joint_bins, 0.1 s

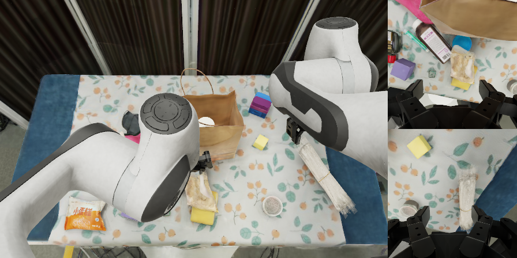R joints -1 12 -2 -119 -10 113 -69, 498 -314 170, -30 -16 -94, 45 -89 1, 64. L joints -6 -18 -26 -147 -11 130 -84, 358 24 219, 0 0 -100, 26 -97 0, 85. Camera 200 -25 860, 40 4 -92, 6 -100 -2

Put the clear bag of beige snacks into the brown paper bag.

126 133 127 129 125 130 125 192 128 136 124 127 129 136 122 254
